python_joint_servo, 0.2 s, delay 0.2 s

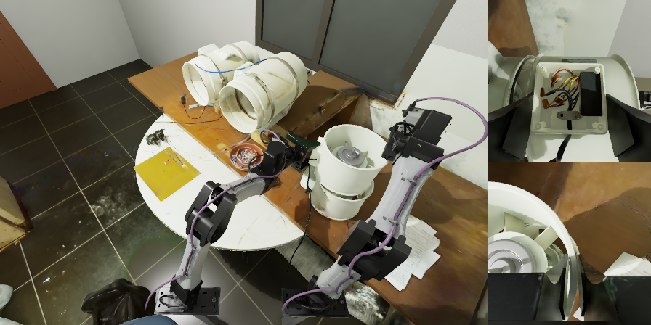R joints -36 95 110 -50 -14 -9, 377 -443 340, 77 -27 -57, -34 -94 -1, 11. L joints -38 120 88 31 13 -89, 447 -232 264, 63 -78 -4, 2 -3 100, 80. Camera -125 6 889, 64 2 -77, 2 -100 -2
right.servo_j([-0.634, 1.665, 1.914, -0.875, -0.243, -0.161])
right.gripper.move(0.011)
left.servo_j([-0.666, 2.103, 1.528, 0.542, 0.230, -1.558])
left.gripper.move(0.080)

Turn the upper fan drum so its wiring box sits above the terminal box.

right.servo_j([-0.664, 1.663, 1.854, -0.813, -0.255, -0.180])
right.gripper.move(0.000)
left.servo_j([-0.691, 2.150, 1.536, 0.584, 0.214, -1.567])
left.gripper.move(0.040)
